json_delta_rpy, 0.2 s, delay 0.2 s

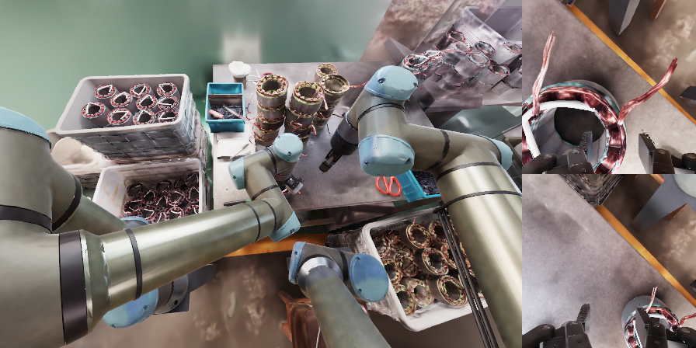R 341 -266 984, 0 -1 -100, -71 70 -1, 48. L 316 -97 825, 0 0 -100, -69 72 0, 48. Camera 73 7 1496, 42 -8 -90, -7 -100 5

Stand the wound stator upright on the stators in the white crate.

{"right": {"grip": 0.55}, "left": {"position": {"x": 0.0, "y": -0.1, "z": -1.8}}}
